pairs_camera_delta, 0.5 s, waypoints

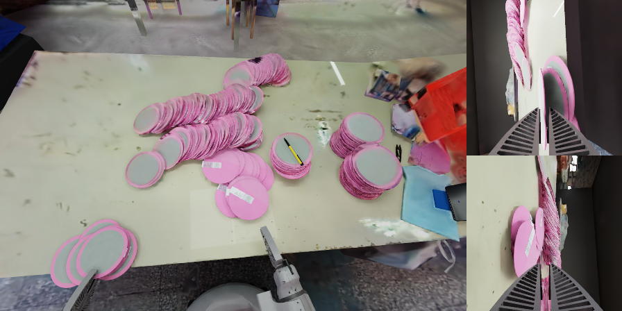R 105 255 621, -31 -74 59, -5 -61 -79, 12. L -456 391 606, 6 -70 71, -4 71 71, 11. Base. Camera 777, 2 -45 -89

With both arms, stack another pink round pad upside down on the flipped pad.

R: position x=+0 y=+0 z=+0 rotation rx=-0.1 ry=+0.0 rz=+0.0 | L: position x=-6 y=+9 z=+4 rotation rx=-7.2 ry=-0.9 rz=+0.0 grip=+7 | base forward=+0 left=+0 turn_left=+0.0
